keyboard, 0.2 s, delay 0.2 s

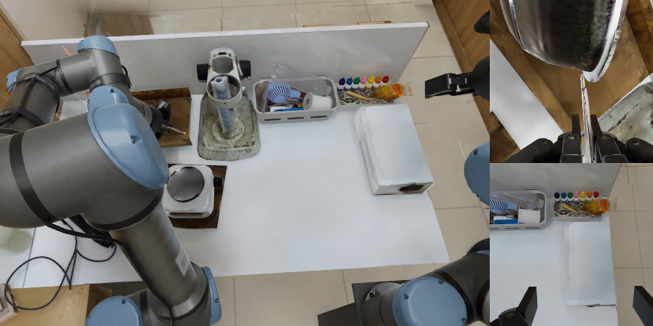R 387 554 423, -4 89 44, 100 2 5, 87. L -230 859 539, 16 90 40, 42 -43 80, 10. Camera 954, -1 90 44, 100 1 0

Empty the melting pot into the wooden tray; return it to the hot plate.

L> d3 f1 w4 k5 j2 x10
